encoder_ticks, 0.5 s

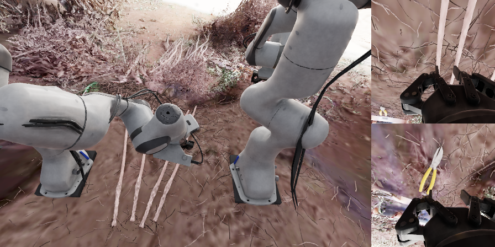R joints -46 -2 32 -155 2 162 -3, 427 -502 112, 14 -4 -99, 25 97 0, 72. L joints 20 -40 -118 -143 -44 156 -49, 79 -77 51, 31 -4 -95, 24 97 3, 41. Camera -406 -126 773, 65 3 -76, 3 -100 0
1520,2022,2408,279,2068,3893,2017,72,2281,1593,710,425,1545,3827,1496,41

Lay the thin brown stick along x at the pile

1520,2022,2408,279,2068,3893,2017,72,2287,1562,704,451,1512,3837,1497,40
